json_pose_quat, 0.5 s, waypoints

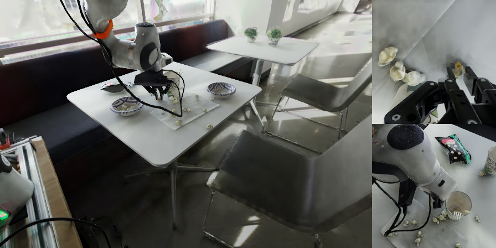R 618 219 17, 18 16 -97, -68 73 0, 21. Camera 189 -521 463, 51 63 -59, 77 -63 -1
{"arm": {"position": [0.618, 0.219, 0.017], "rotation": [0.112, -0.365, 0.923, 0.044], "gripper": 0.021}}

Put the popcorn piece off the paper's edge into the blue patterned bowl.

{"arm": {"position": [0.544, 0.234, 0.071], "rotation": [0.055, -0.366, 0.929, 0.022], "gripper": 0.020}}
